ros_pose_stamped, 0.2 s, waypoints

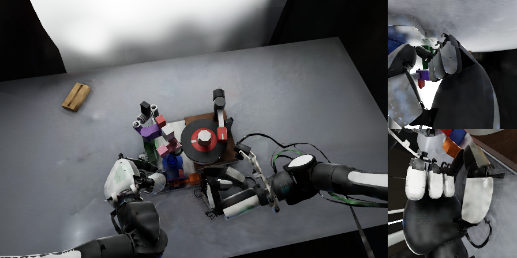R 384 -34 27, 60 48 -64, 63 -77 1, 0, tips 43 85 64, 45 60 68, 27 74 4, 40 74 -9, 51 73 -27. L 411 77 26, 65 -71 -27, 67 70 -24, 0, tips 36 -84 64, 34 -58 66, 12 -75 5, 24 -77 -10, 38 -77 -26. Camera 224 18 640, 42 -7 -90, -16 -99 0
right_pose: {position: {x: 0.3837, y: -0.0337, z: 0.0274}, orientation: {x: -0.853, y: -0.308, z: -0.399, w: 0.136}}
right_gripper: {position: 0.0000}
right_thumb: {thumb_x: 0.0434, thumb_y: 0.0851, thumb_z: 0.0642}
right_index: {index_x: 0.0445, index_y: 0.0599, index_z: 0.0685}
right_middle: {middle_x: 0.0268, middle_y: 0.0743, middle_z: 0.0045}
right_ring: {ring_x: 0.0402, ring_y: 0.0743, ring_z: -0.0090}
right_little: {little_x: 0.0514, little_y: 0.0729, little_z: -0.0270}
left_pose: {position: {x: 0.4107, y: 0.0769, z: 0.0259}, orientation: {x: 0.229, y: 0.765, z: -0.309, w: 0.517}}
left_gripper: {position: 0.0000}
left_thumb: {thumb_x: 0.0361, thumb_y: -0.0845, thumb_z: 0.0643}
left_index: {index_x: 0.0338, index_y: -0.0578, index_z: 0.0657}
left_middle: {middle_x: 0.0123, middle_y: -0.0746, middle_z: 0.0049}
left_ring: {ring_x: 0.0242, ring_y: -0.0765, ring_z: -0.0096}
left_little: {little_x: 0.0381, little_y: -0.0775, little_z: -0.0258}

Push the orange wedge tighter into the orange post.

right_pose: {position: {x: 0.3821, y: -0.0159, z: 0.0276}, orientation: {x: -0.852, y: -0.304, z: -0.399, w: 0.146}}
right_thumb: {thumb_x: 0.0435, thumb_y: 0.0850, thumb_z: 0.0641}
right_index: {index_x: 0.0446, index_y: 0.0598, index_z: 0.0685}
left_pose: {position: {x: 0.4094, y: 0.0629, z: 0.0269}, orientation: {x: 0.228, y: 0.759, z: -0.323, w: 0.517}}
left_thumb: {thumb_x: 0.0361, thumb_y: -0.0846, thumb_z: 0.0644}
left_index: {index_x: 0.0338, index_y: -0.0579, index_z: 0.0656}
left_little: {little_x: 0.0380, little_y: -0.0775, little_z: -0.0259}
